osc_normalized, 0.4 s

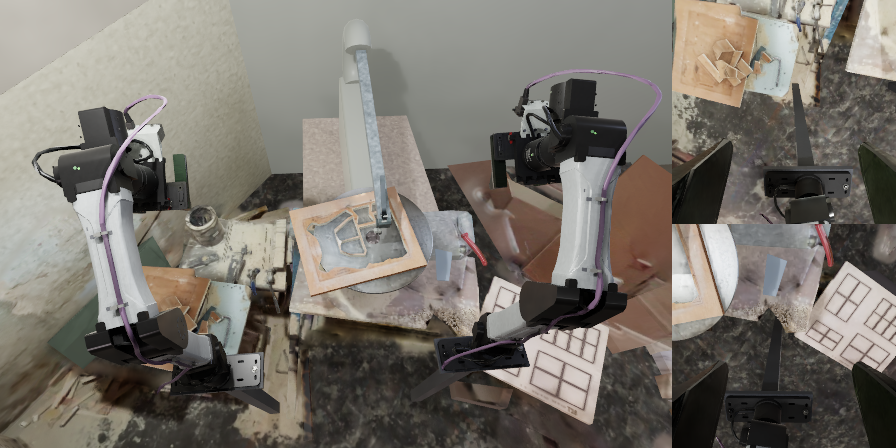R 275 -353 314, 49 1 -87, 1 -100 -1, 87. L 272 351 316, 48 -2 -87, -2 -100 1, 87. Camera -172 40 993, 48 -3 -87, -7 -100 -1

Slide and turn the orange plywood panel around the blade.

[-0.036, 0.125, -0.100, 0.031, -0.021, 0.262, -0.53, 0.000, 0.000, 0.000, 0.000, 0.000, 0.000, -1.00]
